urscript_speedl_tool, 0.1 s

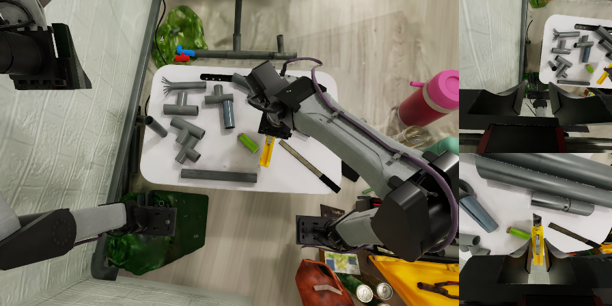R 100 641 202, 7 97 24, 96 -1 -26, 25. L -319 409 235, 2 88 47, 100 -1 -2, 54. Camera 712, -3 98 22, 100 3 0

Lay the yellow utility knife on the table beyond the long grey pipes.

speedl(in_tool([-0.004, -0.002, -0.001, 0.00, 0.00, 0.00]), a=5) # right
rq_move(255) # right
speedl(in_tool([0.000, 0.000, 0.000, 0.00, 0.00, 0.00]), a=5) # left
rq_move(94) # left
